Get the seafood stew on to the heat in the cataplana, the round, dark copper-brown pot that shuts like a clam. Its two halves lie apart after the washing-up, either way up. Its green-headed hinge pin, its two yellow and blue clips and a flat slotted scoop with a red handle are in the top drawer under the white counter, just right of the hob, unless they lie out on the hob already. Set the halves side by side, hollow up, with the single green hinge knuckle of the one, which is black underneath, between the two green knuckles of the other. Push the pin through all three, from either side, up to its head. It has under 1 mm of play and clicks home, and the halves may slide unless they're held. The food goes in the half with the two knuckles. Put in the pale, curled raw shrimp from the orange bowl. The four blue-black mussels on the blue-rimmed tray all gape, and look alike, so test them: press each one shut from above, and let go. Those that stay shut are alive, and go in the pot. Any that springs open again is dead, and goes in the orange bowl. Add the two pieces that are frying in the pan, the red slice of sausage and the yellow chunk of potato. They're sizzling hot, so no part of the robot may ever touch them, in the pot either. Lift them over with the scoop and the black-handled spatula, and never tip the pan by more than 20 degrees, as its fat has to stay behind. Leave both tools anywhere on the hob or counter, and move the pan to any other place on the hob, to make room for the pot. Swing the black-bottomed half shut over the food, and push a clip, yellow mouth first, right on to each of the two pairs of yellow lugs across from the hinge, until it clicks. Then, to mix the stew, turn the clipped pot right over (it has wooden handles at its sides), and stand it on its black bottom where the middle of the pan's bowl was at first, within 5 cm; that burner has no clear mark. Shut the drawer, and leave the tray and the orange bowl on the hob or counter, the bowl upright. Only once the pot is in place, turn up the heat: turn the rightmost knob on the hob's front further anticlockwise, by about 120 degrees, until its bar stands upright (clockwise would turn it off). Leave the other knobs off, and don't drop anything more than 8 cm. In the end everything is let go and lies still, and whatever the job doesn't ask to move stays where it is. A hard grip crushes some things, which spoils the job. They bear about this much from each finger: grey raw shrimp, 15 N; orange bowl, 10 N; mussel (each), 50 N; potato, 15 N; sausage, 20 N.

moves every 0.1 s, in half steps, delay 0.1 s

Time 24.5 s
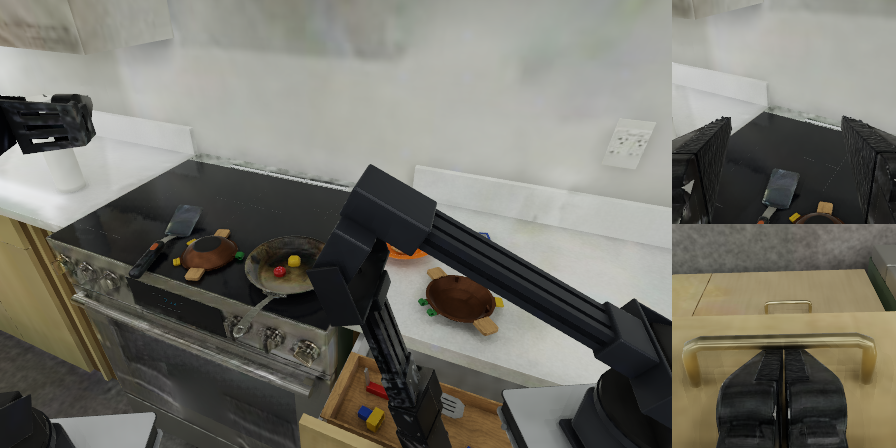C533 R532678319503600506408500540000 L417531368488497599599501512066

hold
R502472500500498500540 L501526514490502499492
R502442500500500500540 L500552526480502501492
R500418502502500502540 L500568534474504500495
R498436506502502502529 L498548526482502501500
R501436510502502502516 L498548528482502501500
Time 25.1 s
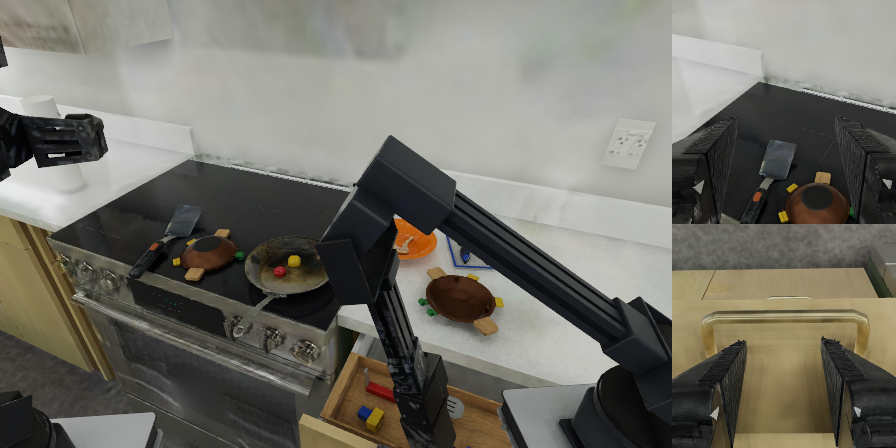C533 R532668318503600506408500538054 L417542372489511599599503510058

R507430515500502500506 L500554534478504500500
R505418518 L501564540474506498500
R507444517502506500500 L498540528484502499500
R511466519506512500500 L498540528484502501500
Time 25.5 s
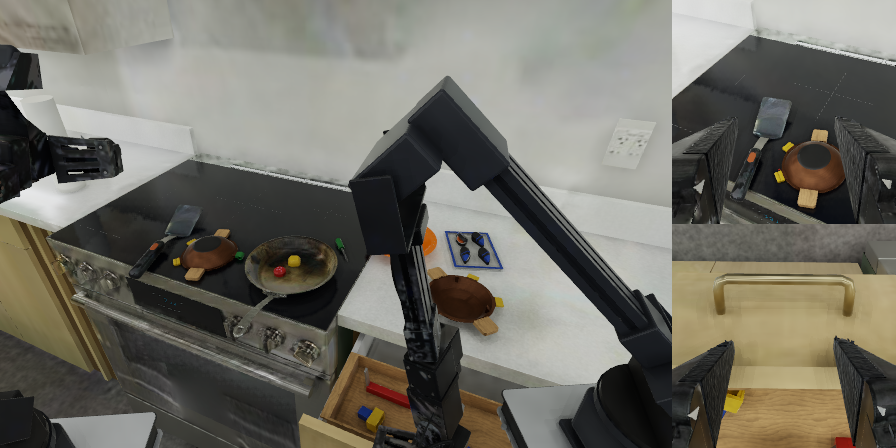C533 R532657319503600506407500537059 L417552378492525597600503508058

R514476523510516501500 L502550532482504499500
R514474525512520501500 L503564538476506498500
R509480521508516503500 L500540528484504499500
R510482525508518501500 L498538530486504501500
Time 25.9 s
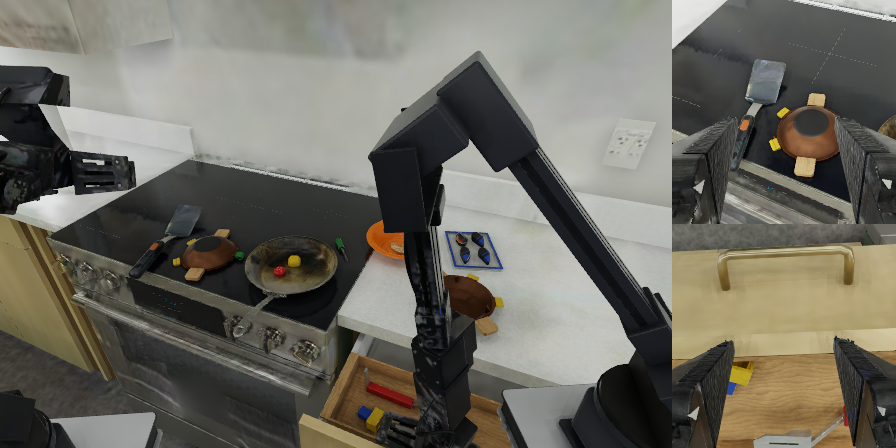C533 R534654321503599510410499543059 L418563383495537593600503504058

R514482531512520501500 L500550534482504499500
R515480537514524501500 L499560540480504499500
R514484529510518501500 L500538528488504499500
R516486529508522501500 L500538528488504499500
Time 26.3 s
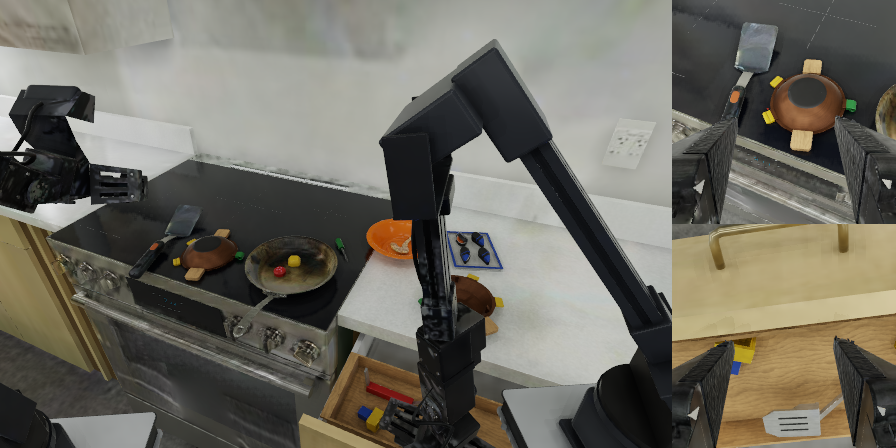C533 R536651325505599516414496551059 L418573388497548588600503501058

R518484533510524499500 L500548534486504497500
R521482540512528499500 L497562540482506497500
R516486529510522501500 L498536530490504499500
R516486531510524501500 L498536530492504499500
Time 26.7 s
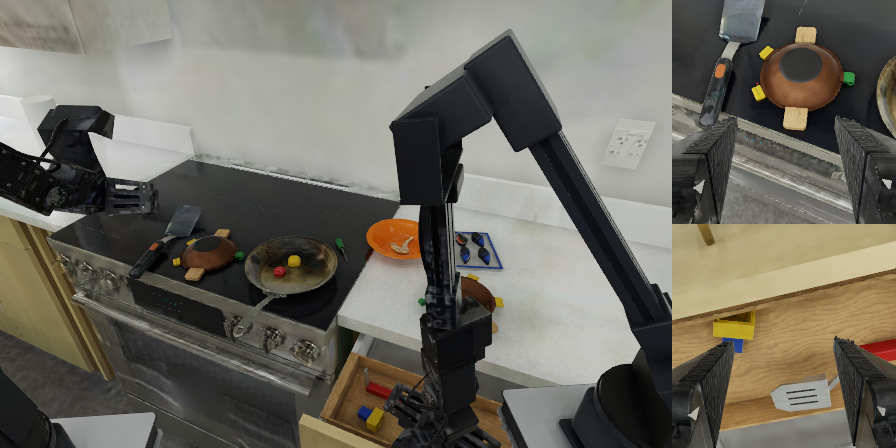C533 R538649330508598520421494561059 L417585394501558582600502498058

R517482535510526499500 L502548534488504499500
R521480540512530499500 L501558542486506497500
R516486531510524501500 L500534530492504499500
R514486531510524501500 L498534530492504499500
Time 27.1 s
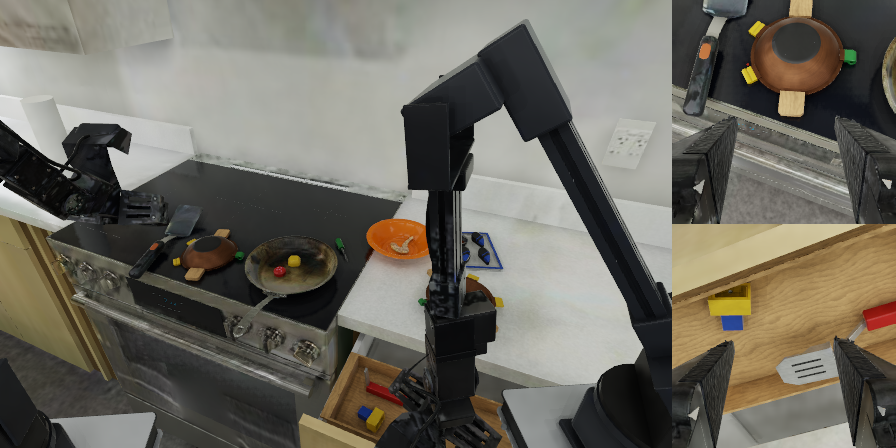C533 R540647334511597524428491569059 L418594398504564577600500495058

R518484533510526499500 L500546534490504499500
R519482539512530499500 L499558540488506499500
R514486533510524501500 L500534530494504500500
R512486535510526501500 L498534532496504500500
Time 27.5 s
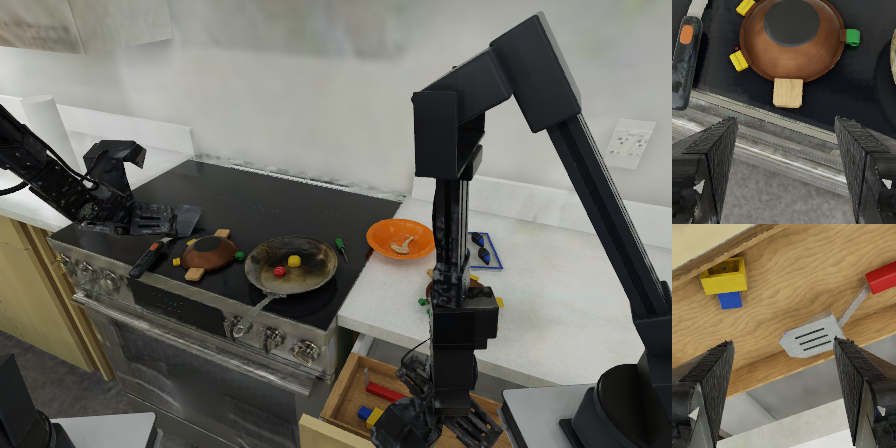C533 R544645338516595527438489577059 L418606404507570571600499492058

R511484539510530501500 L497542538496504500500
R515482543512534501500 L499554544494504500500
R510486535510526503500 L500530534
R510486533508526503500 L500532532496504498500
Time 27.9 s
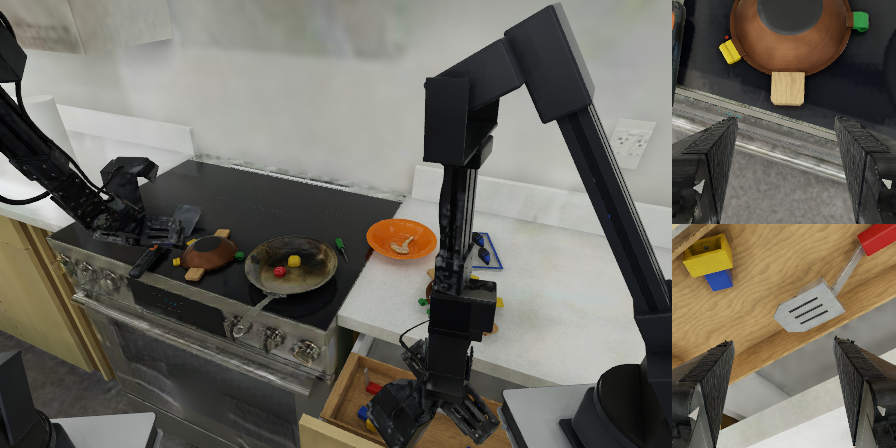C533 R546643342520594528449486585059 L418616409509574567599497489058

R509484537510530501500 L501540538496506498500
R513482541510534501500 L499552544496506500500
R510486533508526503500 L500528534
R513484537510534503500 L498502522
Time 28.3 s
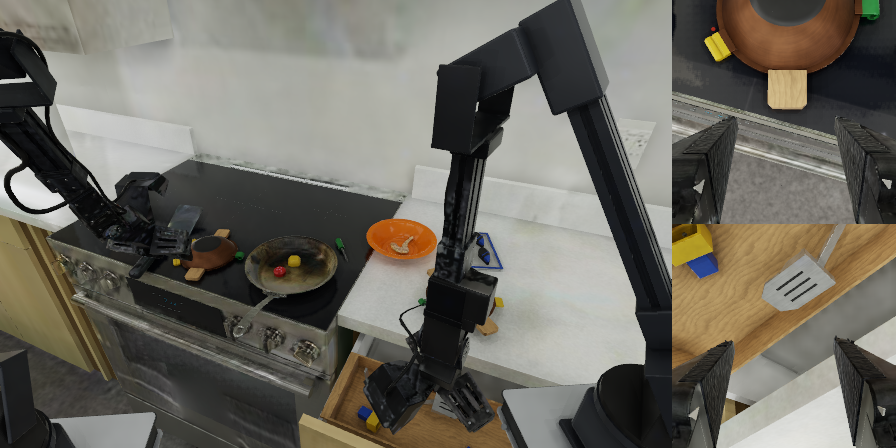C533 R548642346524593528460483590059 L418626413512577563599496487058

R519480547510542503500 L499484514
R522478554512550503500 L499480510
R524476554512554505500 L499478512
R522476554510552507500 L499480510
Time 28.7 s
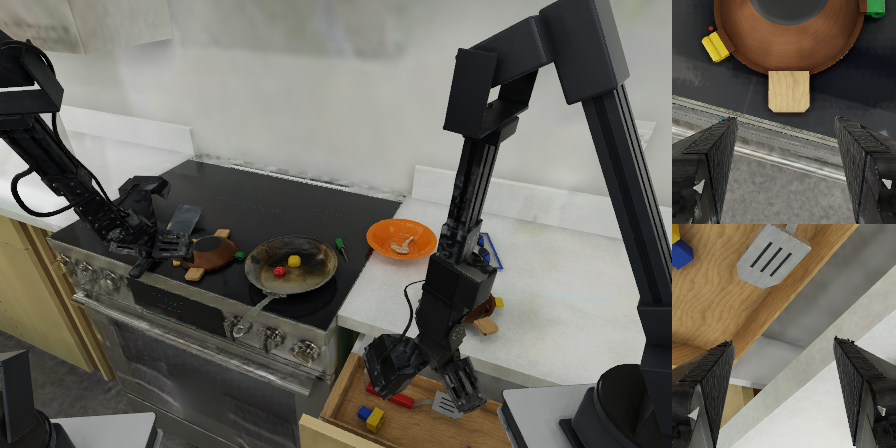C533 R551638353531592525485478597059 L418627414512577563599496487058

R524476554508554507500 L499480510
R522476552507554509500 L499482508
R522474552507554509500 L500486506
R522474552507554511500 L500492502
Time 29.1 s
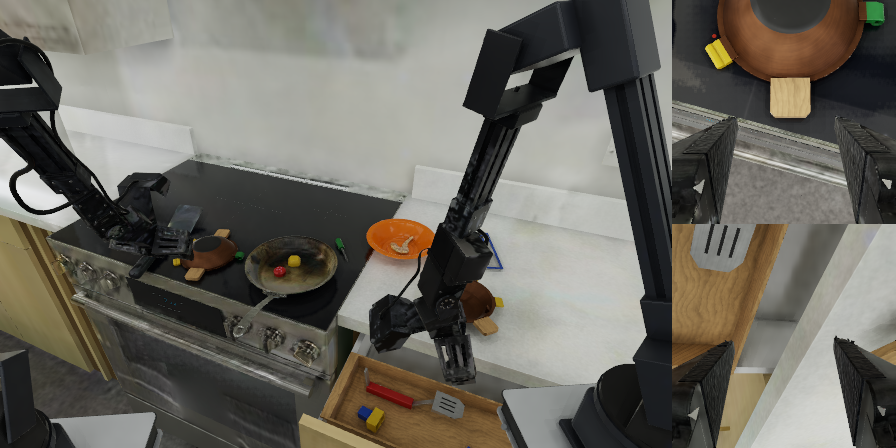C533 R555636359533592519510476597059 L418625415511576564599496487058

R522476552507554511500
R522476554507552513500
R522474554505552514500
R522472552505552516500
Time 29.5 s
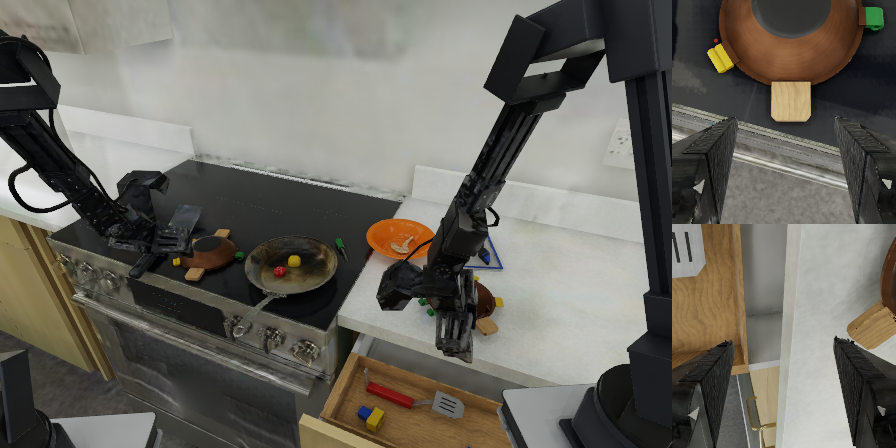C533 R558633366532594511538477590059 L417624415511575565599496487058

R522472554505552518500
R522472556507552519500
R522472556507552521500
R522472558507550521500
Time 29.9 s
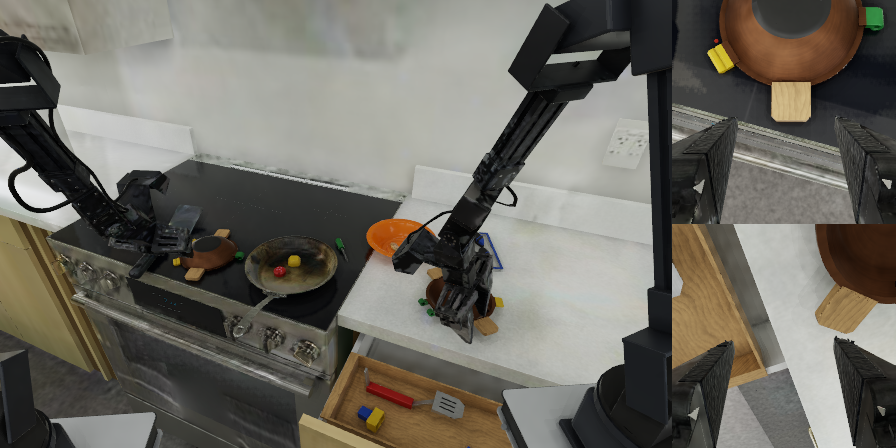C533 R562630373524597502566482573059 L417624415511575565599496487058

R524470558506550523500
R524470556506546523500
R522470552507540521500
R519474547507534519500
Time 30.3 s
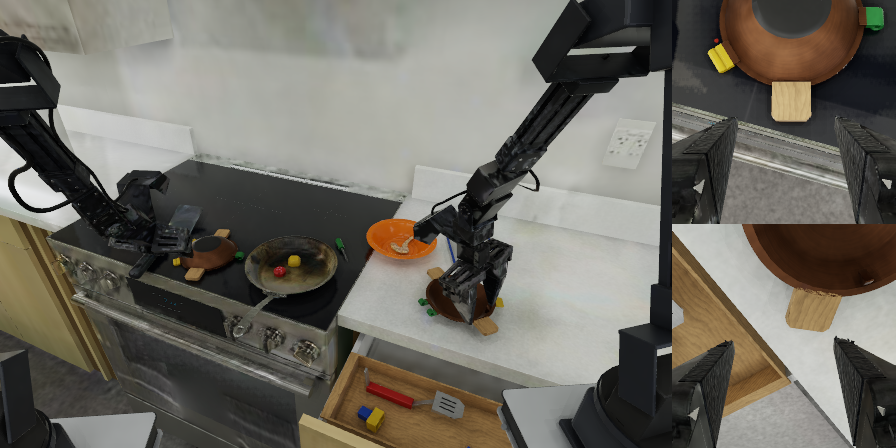C533 R565628378514599498581490557059 L417624415511575565599496487058

R513478537507522513500
R513478535507518511500
R513476535507516511500
R513476537509518511500
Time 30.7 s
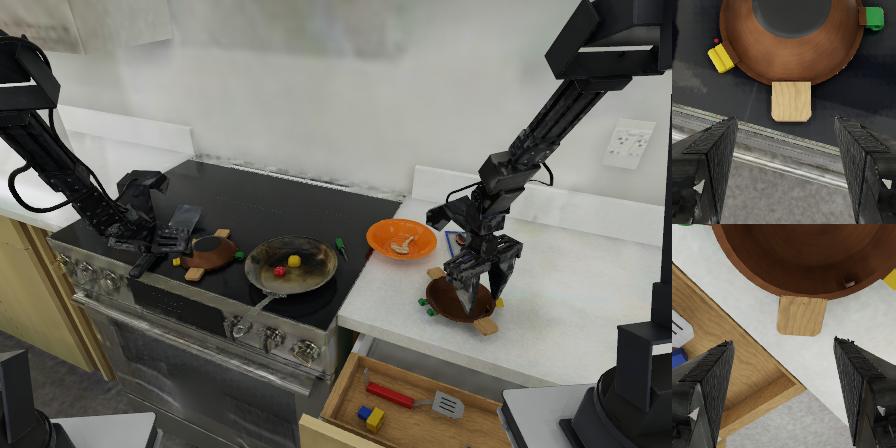C533 R566627380508600497587495549059 L417624415511575565599496487058

R517476537509520511500
R517476537507520511500
R515476537507518511500
R514480531508512507500
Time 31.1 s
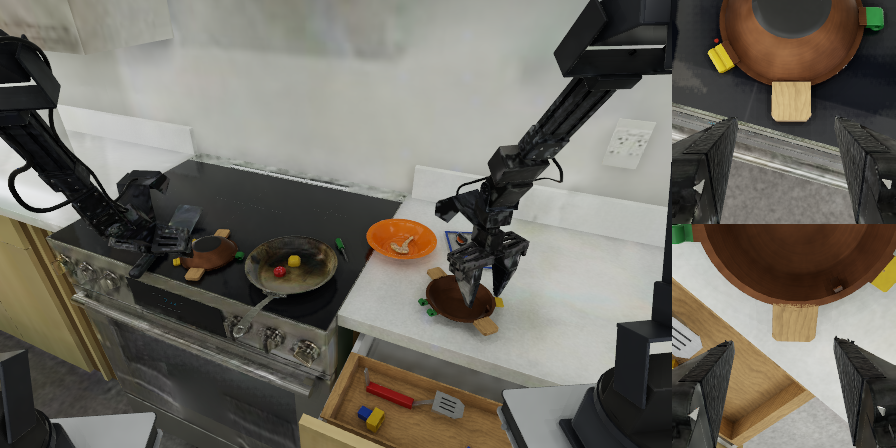C533 R567626383502600497591499542059 L417624415511575565599496487058

R512482525508508505500
R510484523508506503500
R512482523508506503500
R512482523508506503500
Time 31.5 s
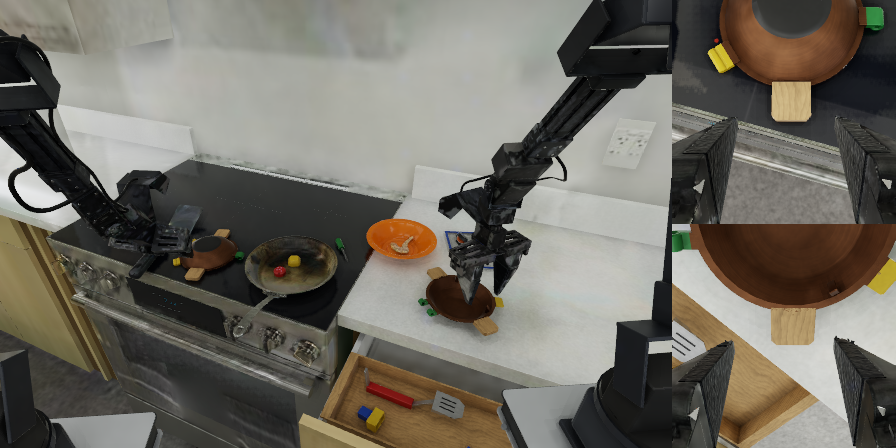C533 R567625384501600499592500539059 L417624415511575565599496487058

R509486519504504500500
R503490512
R502496506
hold
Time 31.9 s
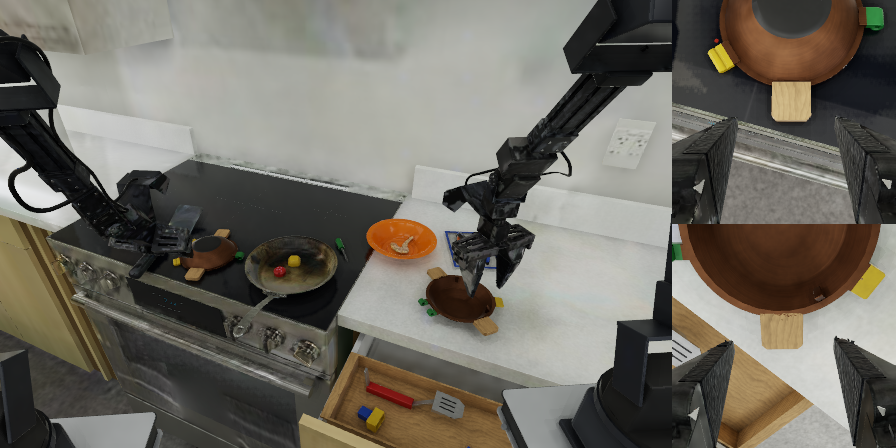C533 R568623386501600500592499539059 L417624415511575565599496487058

hold
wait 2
R505520480 L510528499500504500500
R511540463500502500500 L522556496498506500500
R514554449 L527580490496506500500
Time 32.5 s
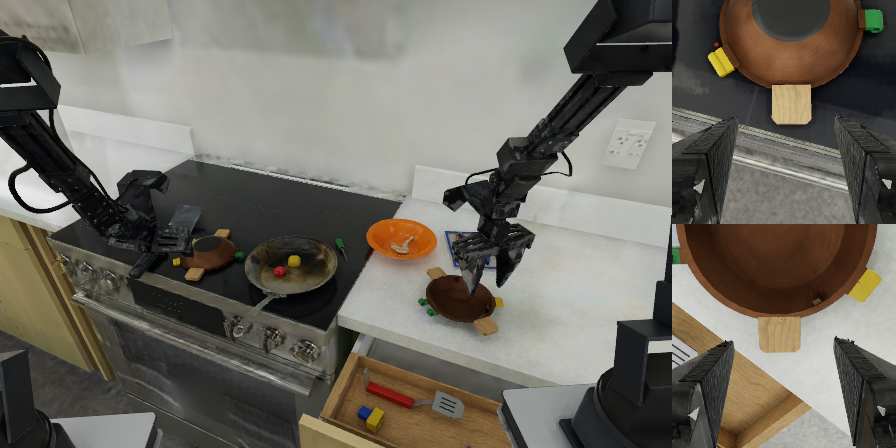C533 R569626385501600503592498538059 L418628415512575565599498485058

R511546455 L527568492496504498500
R506548468 L518556505
R502550476 L507550515
R500552478 L503548516496500500500
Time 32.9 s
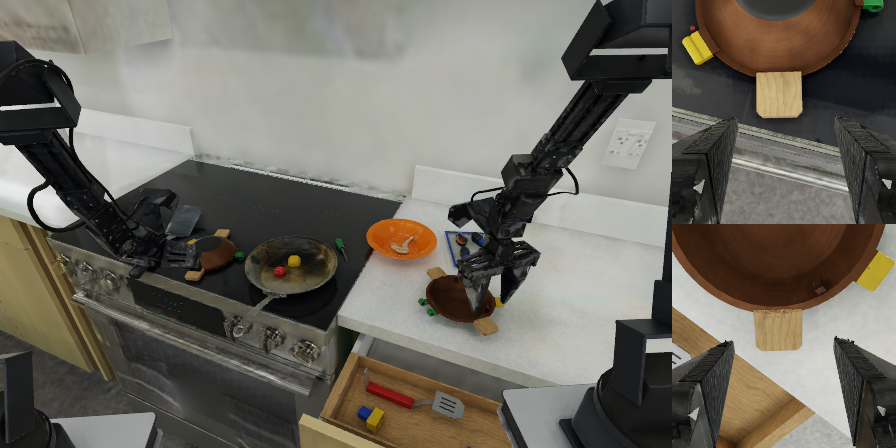C533 R570632382500600503593498537059 L420635416513575565599496484058

R499546480 L503544512
R501538480 L503540510
R501532482 L504534506
R501530482 L504532504496500500500
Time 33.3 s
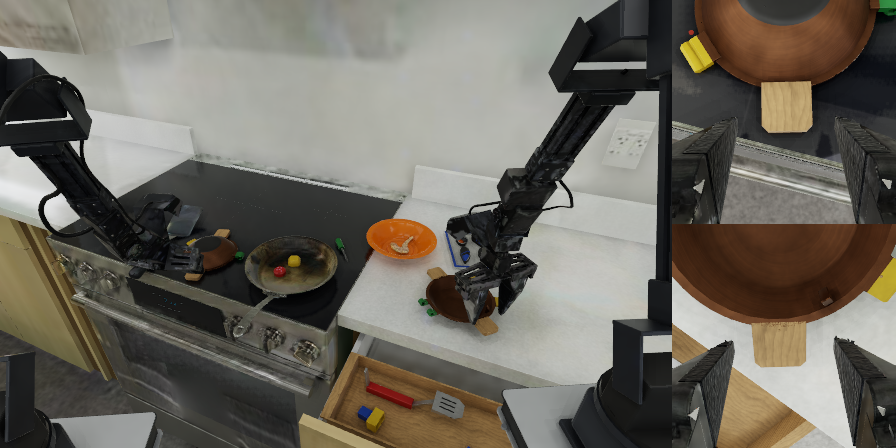C533 R570637381500600503593499537059 L419639420513575565599497485058

R501528484 L504532502
R499528486 L504532502
R499528486 L504530504496498500500
R501522488 L506526498
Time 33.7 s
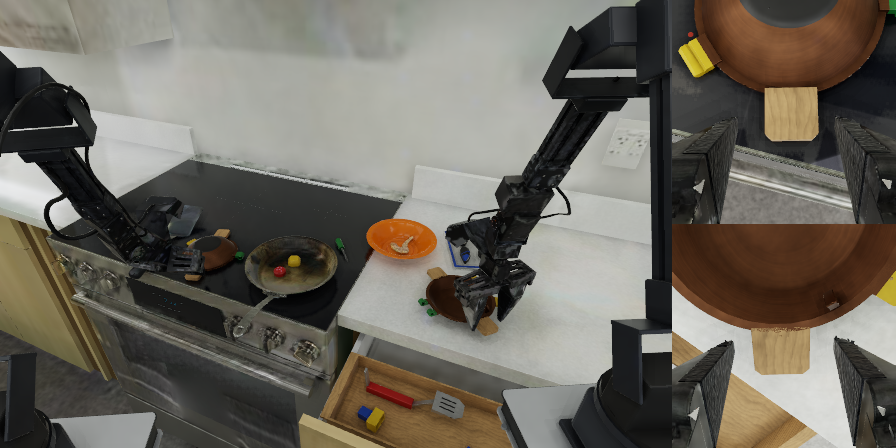C533 R570640380501600502593499537059 L419641421512575565599496486058

R501514490 L506520496
R499510490 L507520492
R501510488 L509518493
R499510488 L508518495
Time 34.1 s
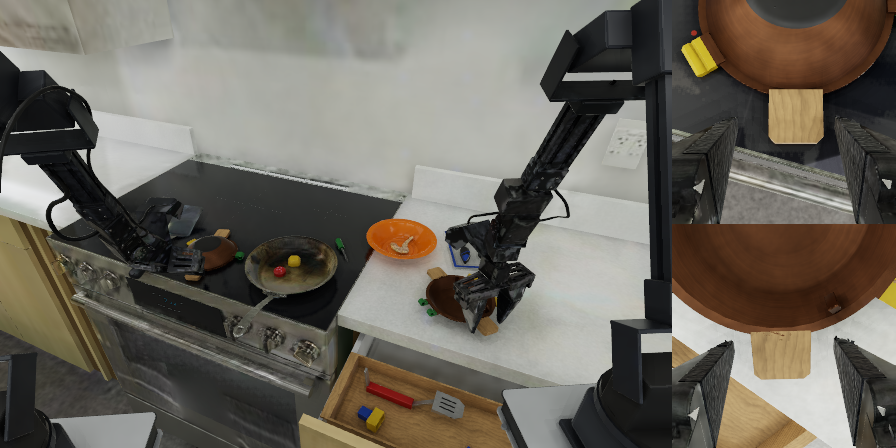C533 R570641380501600502593499538059 L418642421512575565599496487058

R501508490 L510518495
R501506492 L506512496
R498502496 L502506498
R498502494 L502504498
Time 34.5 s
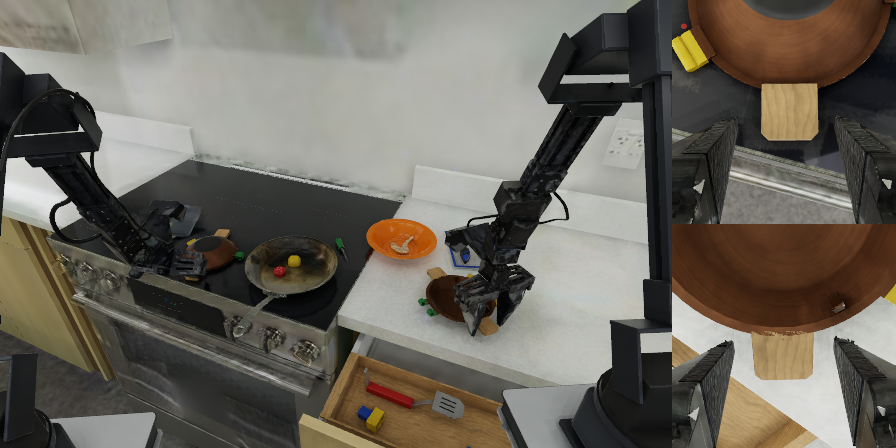C533 R570642380501600501593499538059 L419643421512576564599496486058

R500502496 L502504498
hold
hold
hold
R500500500500500500460 L502500504
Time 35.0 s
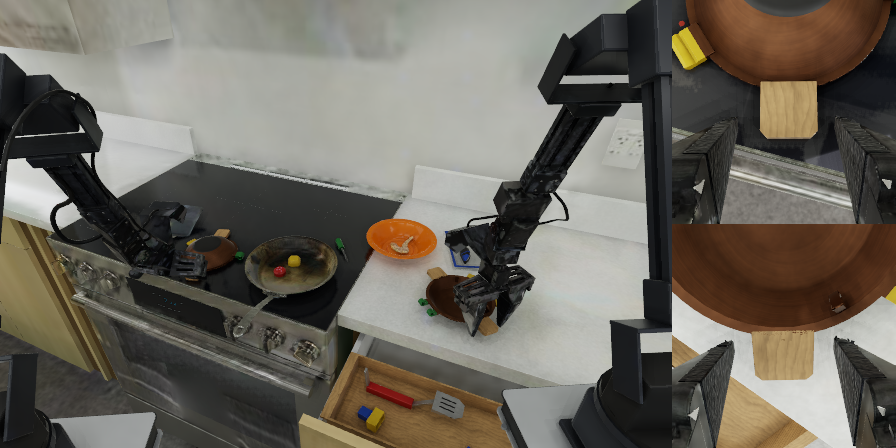C533 R570642380500600501593499538059 L420644421512576564599496486058

R500498498500500500460 L503500508
R500498498500502500460 L503498508
R500498500500500500468 L502500504
R500500500500500500467
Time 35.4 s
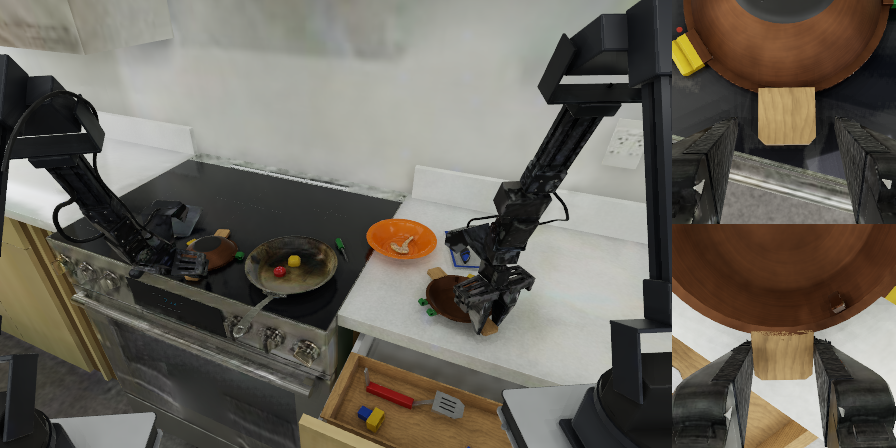C533 R570642379500600501593499538034 L420644422512576564599497485058

R498500500500500500467
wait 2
R500472500
R502444500
R499436516502494500490
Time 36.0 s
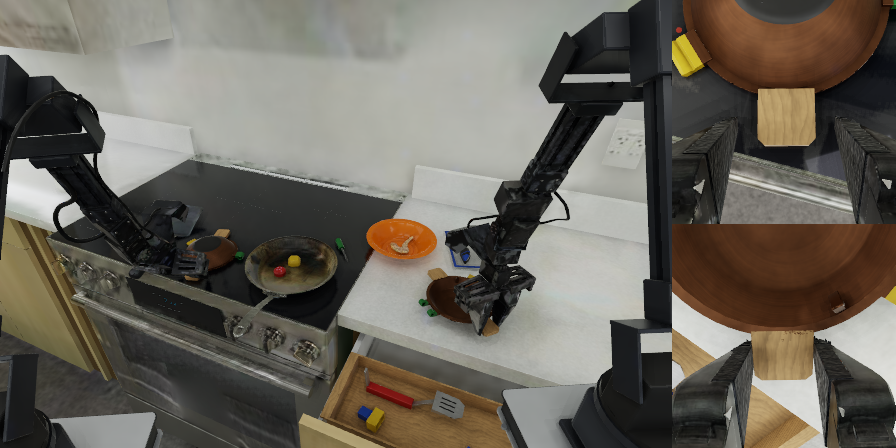C533 R570639378501600499593500538034 L420644422512576564599496486058

R496446530504486500490
R496466532504472500490
R495476540506462500490
R495482544506456500490
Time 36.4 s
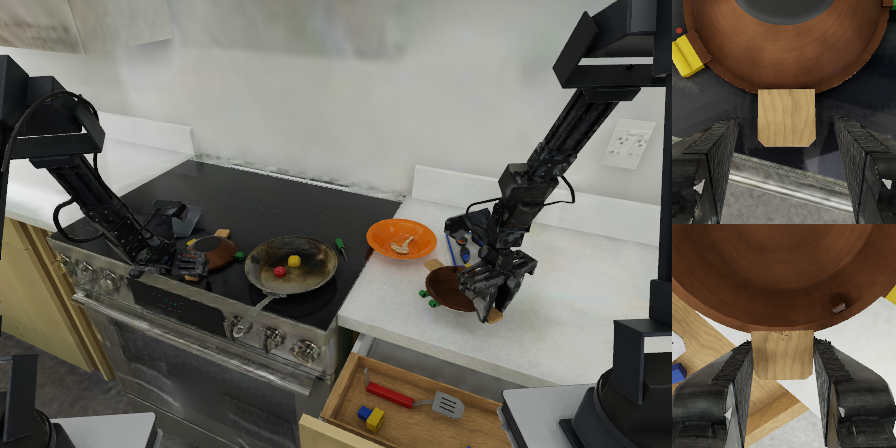C533 R570633380501600498586500550034 L420644422512576564599496486058

R493484546506456500490
R489490545504454500490
R487494543504454500490
R485500543504454500490
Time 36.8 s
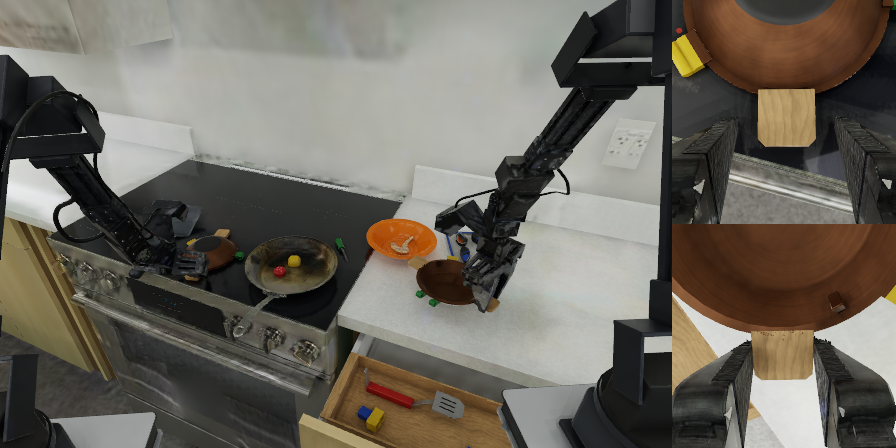C533 R570632386501600500569500572034 L420644422512576564599496486058

R487500543502454500490
R487500543502454502490
R489500543502454502490
R487500543504456500490
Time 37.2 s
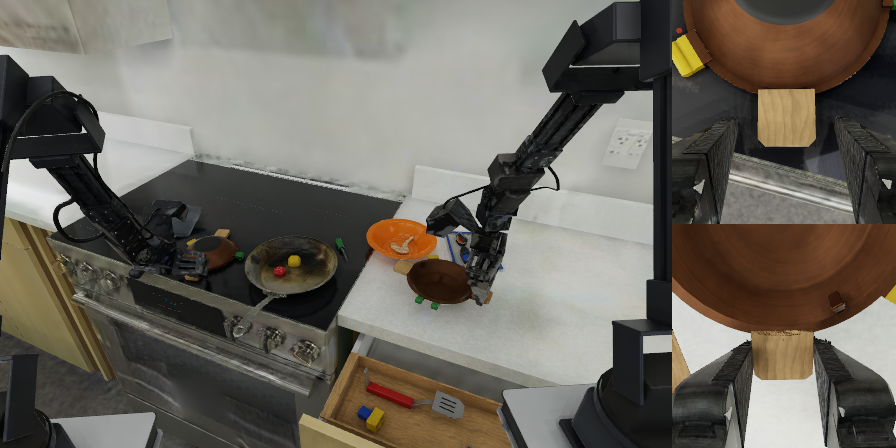C533 R569632392500600500543500590034 L420644422512576564599496486058

R487500543504456500490
R485500545504454500490
R485500545502454500490
R485496545502454500490
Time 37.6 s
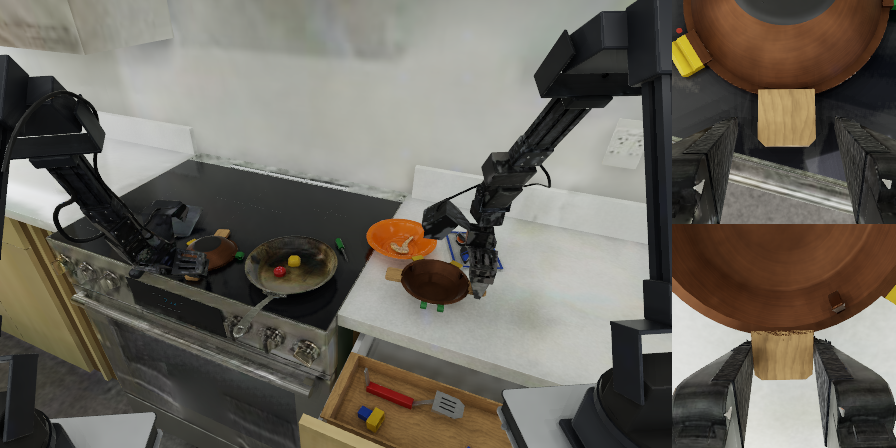C533 R568633398500600500516500599034 L420644422512576564599496486058

R485496545504454500490
R487498543504456500490
R487498543504456500490
R485498543502454500490
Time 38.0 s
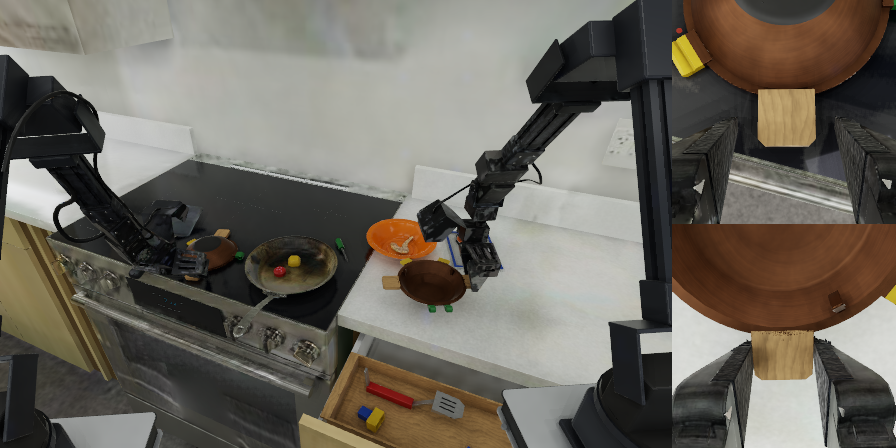C533 R568634403500600501492499600034 L420644422512576564599496486058

R485498543502454500490
R485498543502454500490
R485498541504456500490
R485498541504456500490
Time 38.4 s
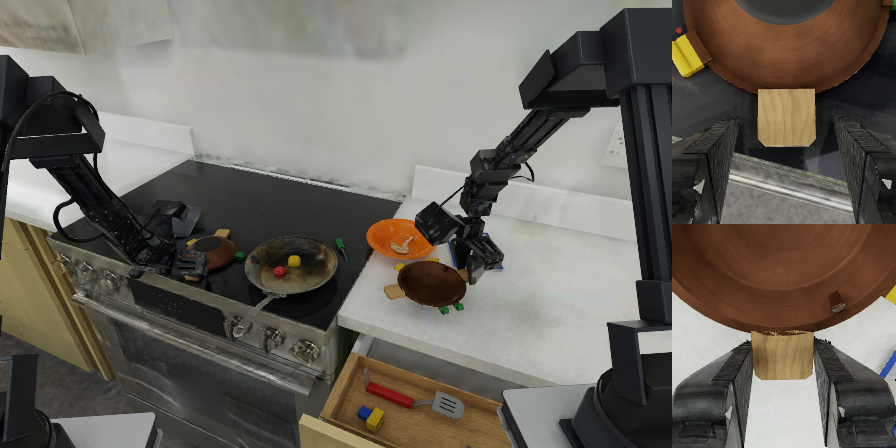C533 R567634408500600501464500593034 L420644422512576564599496486058

R485498541502456500490
R485498539502456500490
R485500535502456500490
R486508529502468500490
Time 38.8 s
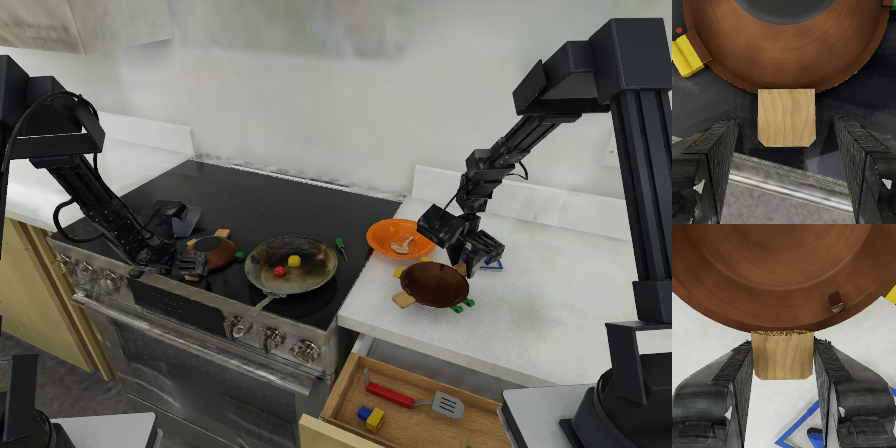C533 R566636413500600500438500579034 L420644422512576564599496486058

R486516523502482500490
R487516519502490500490
R487512519502492500490
R489510519502494500490
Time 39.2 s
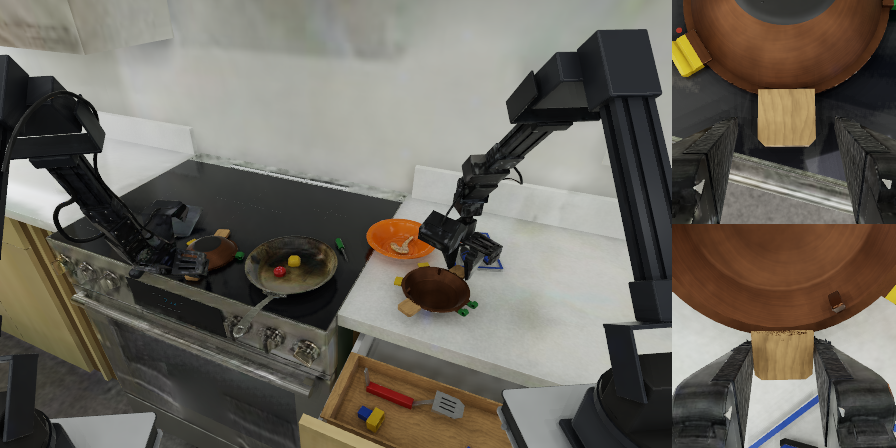C533 R566640415501600500434501575034 L420644422512576564599496486058

R491508519502494500490
R491508519504494500490
R489508517504494502490
R491502515504494500490
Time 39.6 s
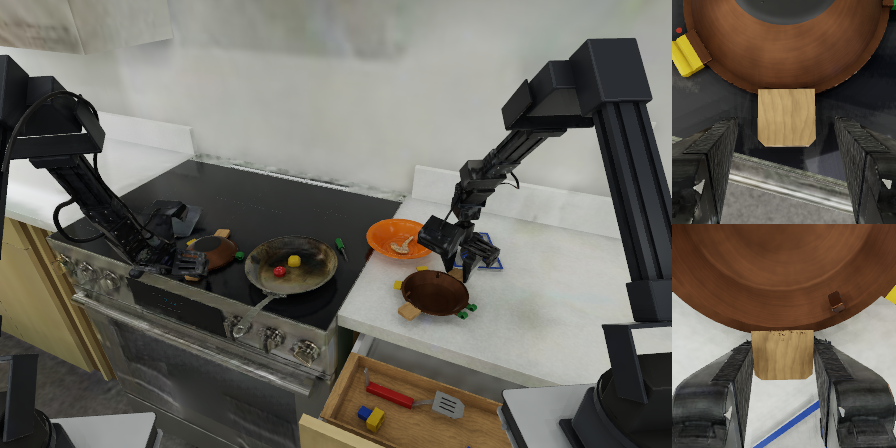C533 R566642416500600500433501574034 L420644422512576564599496486058

R491498513
R489498511
R489498511
R491498509
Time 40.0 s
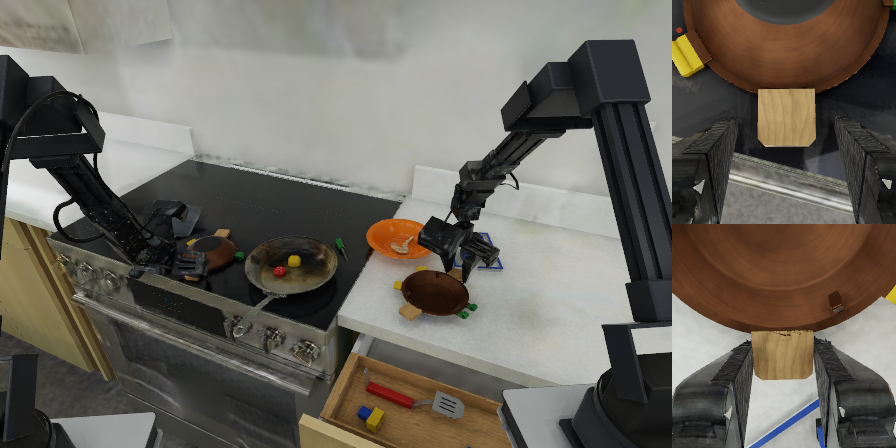C533 R566642416500600500432500573034 L420644422512576564599496486058

R491498507
R494498506
R496498504
hold
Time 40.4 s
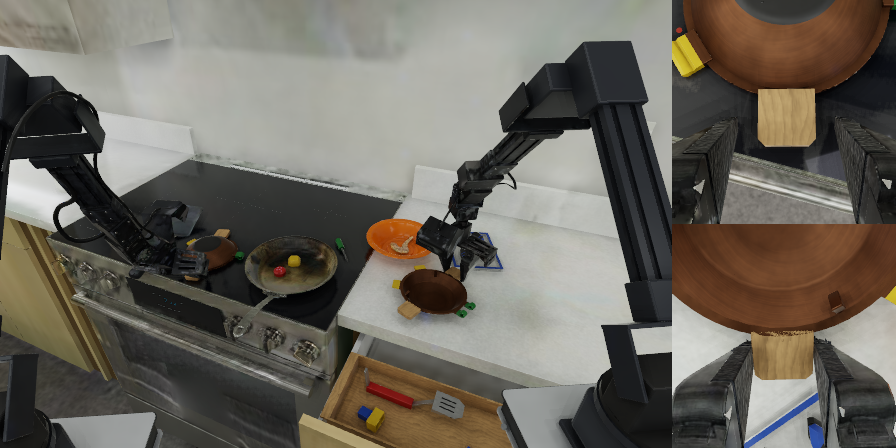C533 R565642417500600501431499573034 L420644422512576564599496486058

hold
hold
hold
R500500498498500500527 L500502500500500500460
R500498500500500502527 L500500500502500500460
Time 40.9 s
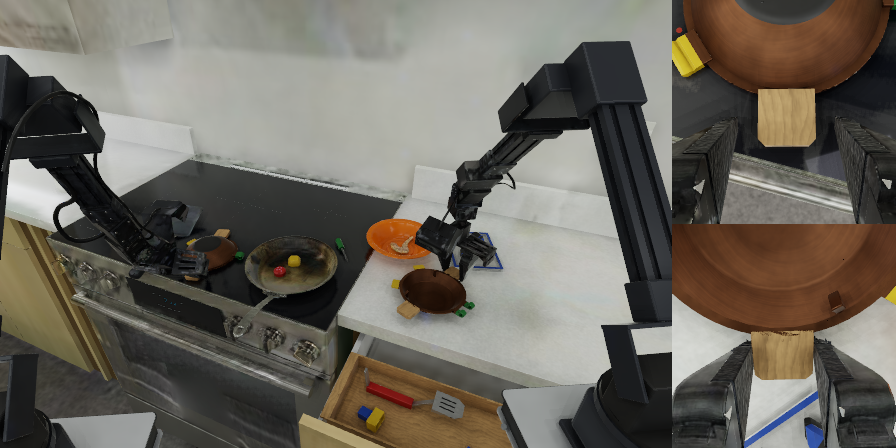C533 R564642417500600501431499573046 L420644422512576564599496486039

R500498500500500500523 L500500500500500500460
R500498500500500500505 L500500498500500500467
L500500498500500500467
L500500498500500500467
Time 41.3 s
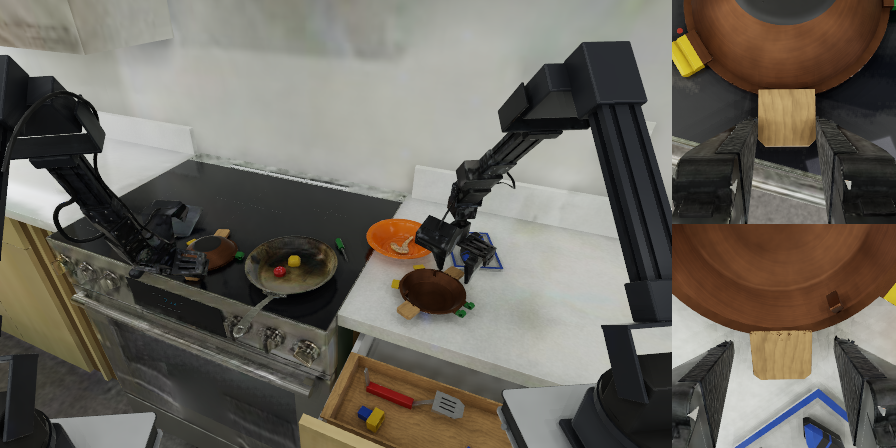C533 R564642417500600501431499573059 L420644422512576564599496486034

hold
R502458498500502500500 L500454500
R502416500500504502500 L502410498
R500414502498518506500 L512390495502500496490
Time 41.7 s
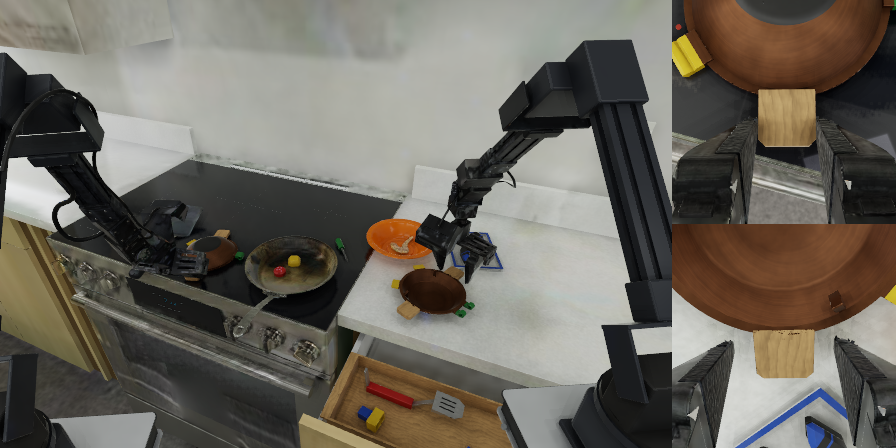C533 R564635417500600500432500574059 L420637421513577562599494487034

R500438500495532510500 L523392494509500493490
R504466500497528510500 L525424494507502492490
R507466509499530510500 L543442485507500482490
R509464509497534512500 L556450476506498474490
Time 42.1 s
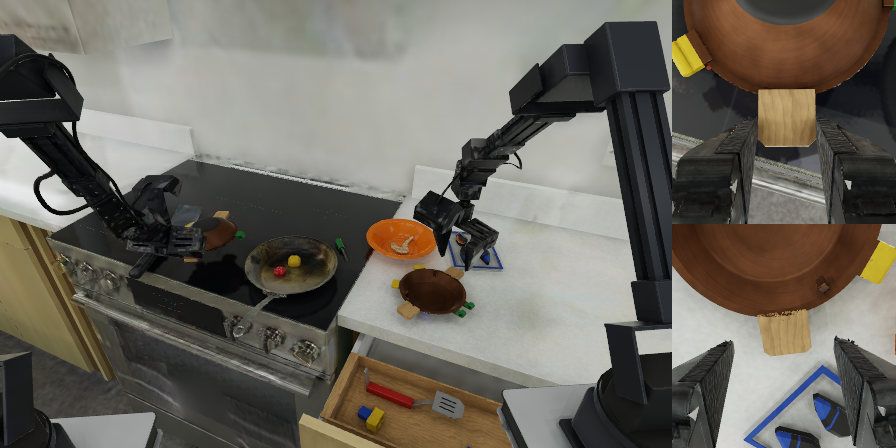C533 R563630416495600497443500582059 L425627418517575564599488488034

R509464511499530510500 L554458480506498474490
R507464511499530510500 L556460478506498472490
R507462511497534512500 L562460472504498468490
R505464510499530510500 L556462476504498472490
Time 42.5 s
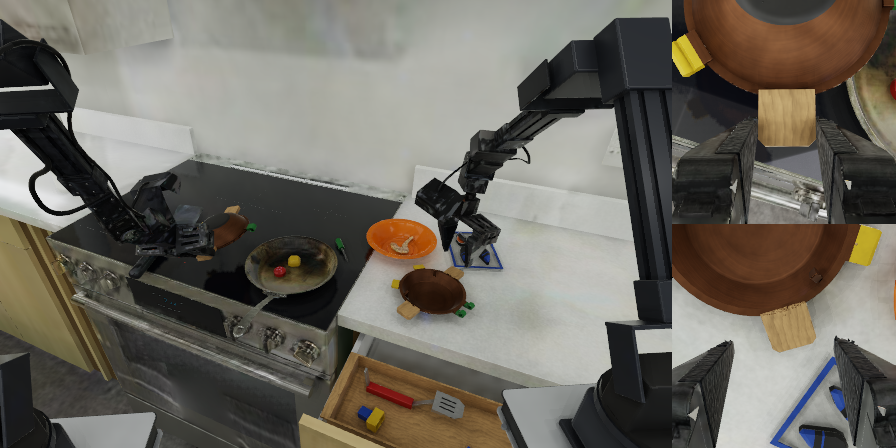C533 R563627416488599494459500591059 L435623413529570566595471489034

R507462511497532512500 L562460474504500472490
R505460512497534514500 L564460469502500468490
R507462513497530512500 L556464474502500472490
R509462511497530512500 L560464472502500472490
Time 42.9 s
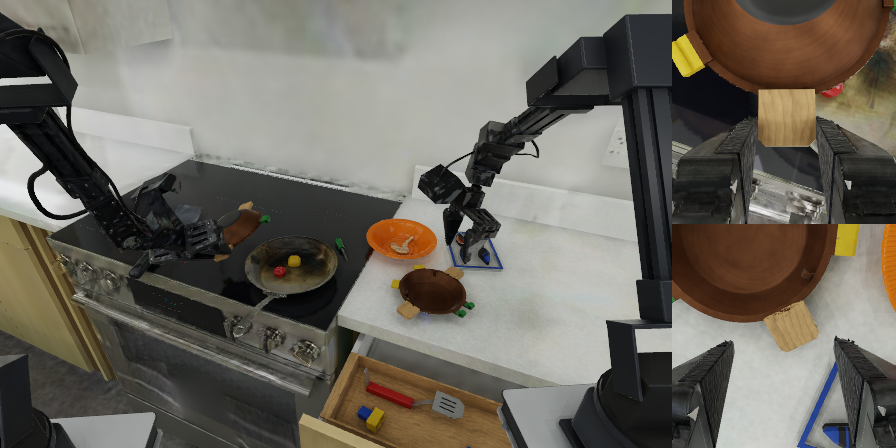C533 R563623416481598493475502597059 L445618408541563566588454490034

R505460510495532514500 L562464468500500468490
R505460510497530512500 L558464472502500472490
R505458510495530512500 L560464472500502472490
R501458510495532514500 L564464469498502468490
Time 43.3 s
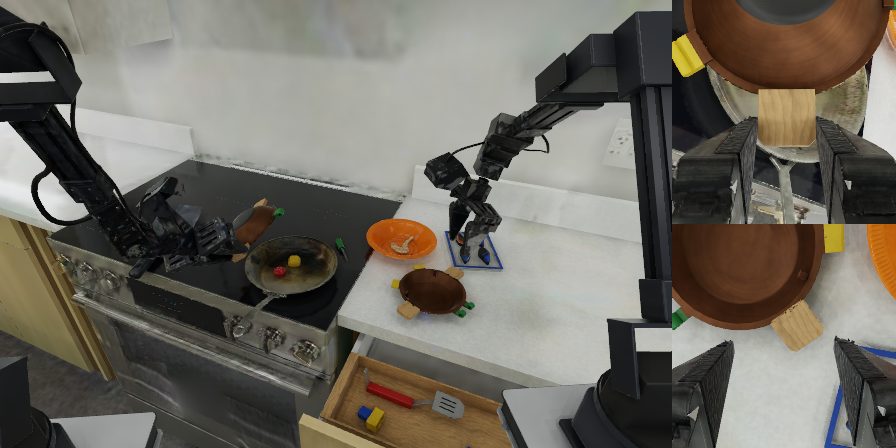C533 R562619415473596492491506599059 L456614403551556565579439491034

R503460510495528514500 L554468472500502472490
R503458510495528514500 L558468468498504472490
R501456508493532516500 L563466464496504470490
R501458510495528514500 L556468472498504474490
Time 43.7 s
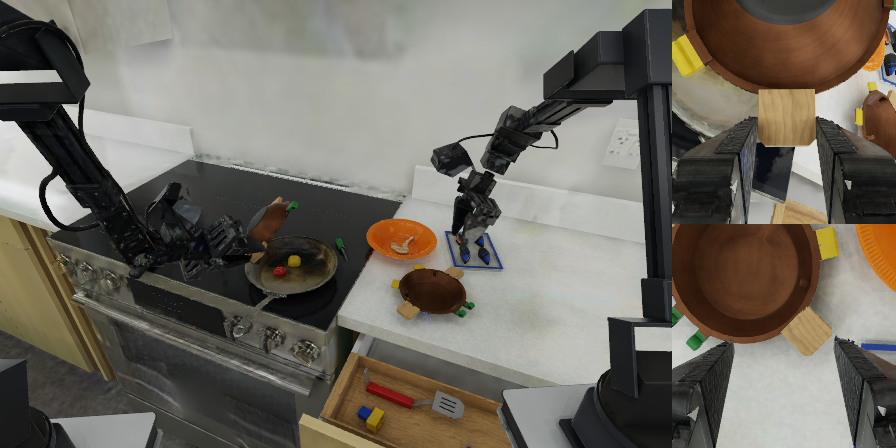C533 R561615415465593490507513599059 L466610397562547563565425492034

R501460510493528516500 L558468470498506472490
R499460510491530515500 L563466466496506470490
R503464510493526514500 L554474468496506474490
R501462508491526515500 L559478462494508473490
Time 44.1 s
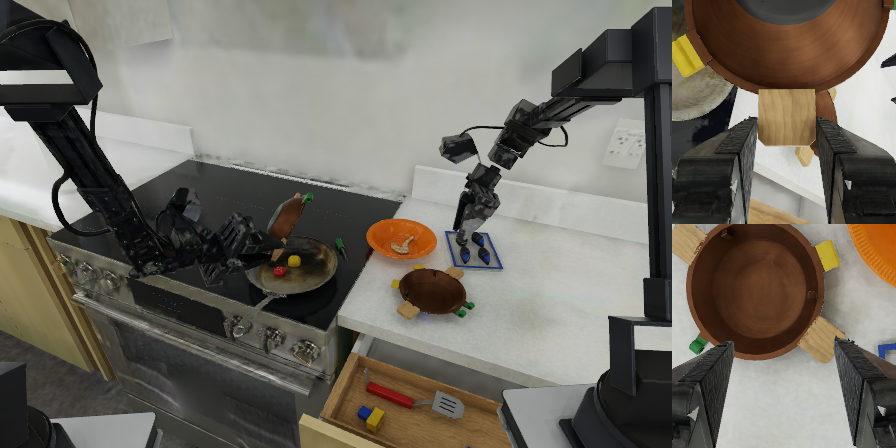C533 R560612415456589490521521596059 L477604392571536560551414491034

R499460508489530517500 L563476462492510469490
R501464508491526515500 L553484464492508475490
R501464508491524515500 L557486462490510475490
R497460508489526517500 L563484458488512471490
